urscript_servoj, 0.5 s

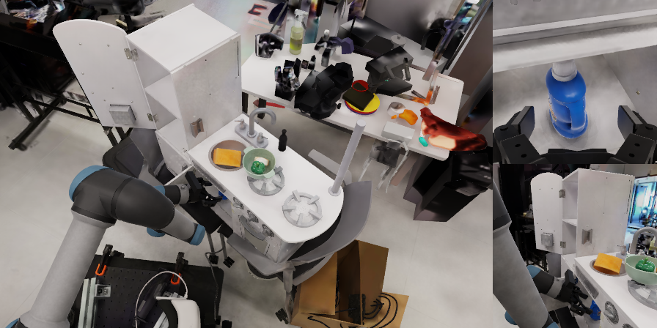R joints -189 -22 97 -213 -120 24, 719 -98 95, 57 -60 -57, -72 -69 0, 76. Camera 47 -404 1304, 56 14 -81, 24 -97 -1
servoj([-3.2907, -0.3901, 1.6886, -3.7248, -2.1003, 0.4121])
rq_move(27)

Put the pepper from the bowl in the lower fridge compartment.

servoj([-3.3018, -0.5188, 1.7845, -3.5298, -2.0577, 0.5101])
rq_move(58)
